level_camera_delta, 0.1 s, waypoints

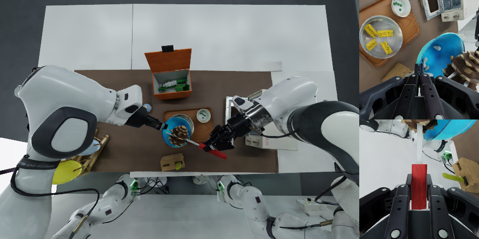R 102 433 -63, -74 34 -58, 5 88 47, 22. L -63 460 16, 59 78 -22, 70 -63 -35, 3. Camera 874, 0 100 9, 100 0 0

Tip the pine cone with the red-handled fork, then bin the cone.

R497503493474494509478 L501500501500500499497
